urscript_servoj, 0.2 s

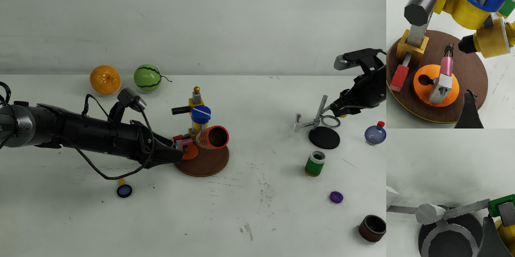R joints -9 143 -129 19 58 -40, 590 -324 67, 44 22 -87, 42 -91 -2, 26. L joints -6 127 -83 -80 59 101, 452 60 77, 19 -87 -46, -86 -37 35, 53. Camera 18 28 527, 74 -2 -67, -1 -100 1
servoj([-0.1583, 2.4879, -2.2460, 0.3363, 1.0082, -0.7016]) # right
rq_move(189) # right
servoj([-0.1058, 2.2190, -1.4450, -1.3910, 1.0229, 1.7578]) # left
rq_move(120) # left

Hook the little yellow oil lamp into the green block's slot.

servoj([-0.1603, 2.4766, -2.2355, 0.3400, 0.9869, -0.7052]) # right
rq_move(192) # right
rq_move(122) # left
